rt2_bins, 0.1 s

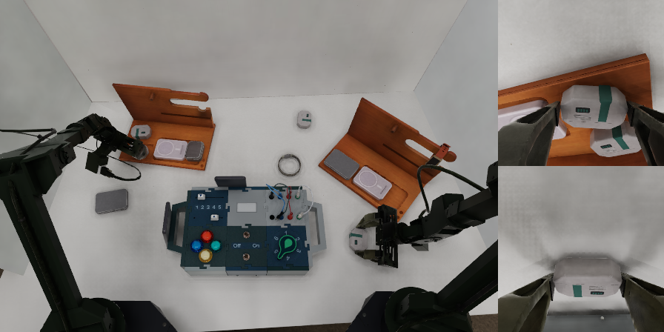R 203 -286 18, 11 44 -89, -98 20 -2, 60. L 503 346 33, 23 -16 -96, 48 88 -3, 61. Camera -3 -1 871, 46 0 -89, -3 -100 -2

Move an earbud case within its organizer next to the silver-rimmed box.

0 129 128 132 127 126 129 74 129 128 131 128 126 128 74
